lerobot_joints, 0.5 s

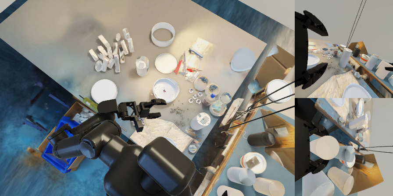R joints 72 -31 -34 -112 -31 -5 30, 183 -446 128, 72 27 -64, 34 -94 0, 79. L joints 37 34 5 -122 -45 -27 -14, 331 133 218, 67 -68 -29, -45 -6 -89, 105. Camera 60 57 1280, 23 18 -96, 60 -80 0
{"right_j1.pos": 71.7, "right_j2.pos": -31.2, "right_j3.pos": -33.7, "right_j4.pos": -111.7, "right_j5.pos": -31.4, "right_j6.pos": -4.8, "right_j7.pos": 29.8, "right_grip.pos": 75, "left_j1.pos": 37.3, "left_j2.pos": 33.6, "left_j3.pos": 4.8, "left_j4.pos": -122.0, "left_j5.pos": -45.5, "left_j6.pos": -27.4, "left_j7.pos": -14.2, "left_grip.pos": 100}

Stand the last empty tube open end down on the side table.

{"right_j1.pos": 71.4, "right_j2.pos": -31.2, "right_j3.pos": -33.2, "right_j4.pos": -111.3, "right_j5.pos": -30.8, "right_j6.pos": -5.0, "right_j7.pos": 29.7, "right_grip.pos": 100, "left_j1.pos": 37.3, "left_j2.pos": 33.6, "left_j3.pos": 4.8, "left_j4.pos": -122.0, "left_j5.pos": -45.5, "left_j6.pos": -27.4, "left_j7.pos": -14.2, "left_grip.pos": 100}
